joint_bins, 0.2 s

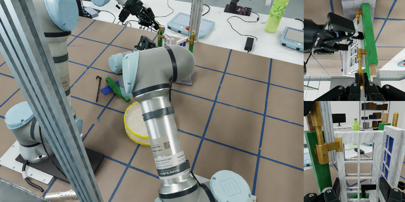R joints 132 -37 84 -192 -157 34, 637 42 168, 84 -49 -23, -51 -86 0, 70. L joints -83 -110 -88 -76 38 275, 646 104 290, 6 -78 -63, 100 7 0, 9. Camera -367 -279 928, 63 26 -73, 37 -93 0

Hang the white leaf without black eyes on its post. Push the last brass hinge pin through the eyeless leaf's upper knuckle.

128 128 128 128 128 128 83 128 128 127 129 128 128 0
